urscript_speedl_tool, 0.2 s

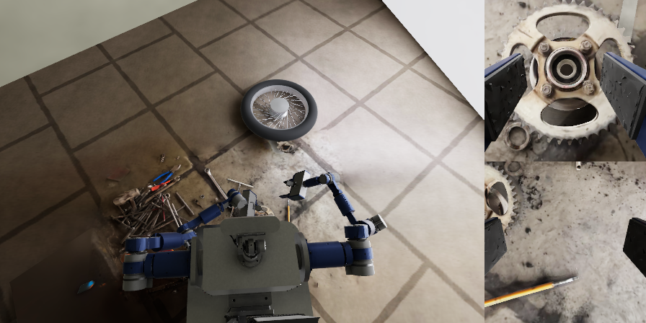R 246 1425 606, -51 84 17, 32 0 95, 86. L 96 1477 477, 48 88 -5, -12 1 -99, 54. Camera 1600, 0 87 49, 100 0 0

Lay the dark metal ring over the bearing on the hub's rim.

speedl(in_tool([0.000, 0.000, 0.000, 0.00, 0.00, 0.00]), a=5) # right
rq_move(0) # right
speedl(in_tool([0.037, 0.005, 0.005, -0.02, 0.24, -0.01]), a=5) # left
rq_move(94) # left
